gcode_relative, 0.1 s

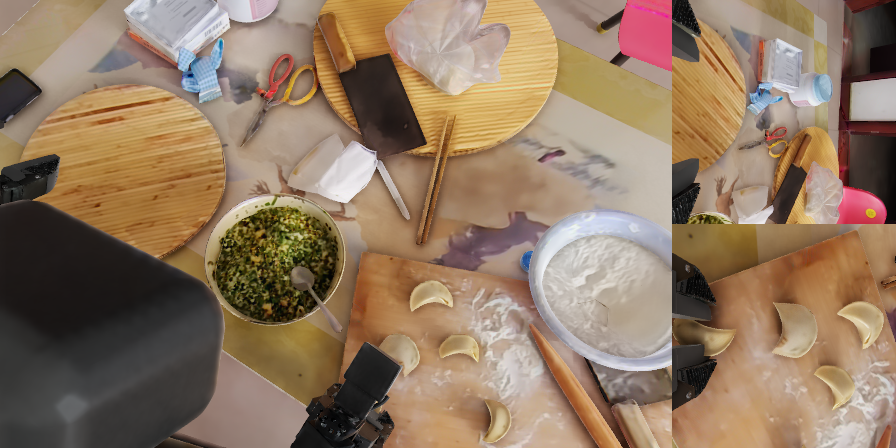R 212 -143 48, 45 -15 -88, -34 -94 0, 22. L 377 335 278, 79 -22 -57, -28 -96 -2, 82. Camera 52 -149 995, 40 11 -91, 28 -96 0

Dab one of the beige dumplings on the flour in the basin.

T1 G91 G1 X0.6 Y0.3 Z0.6 A0.0 B0.0 C0.0 S20.3
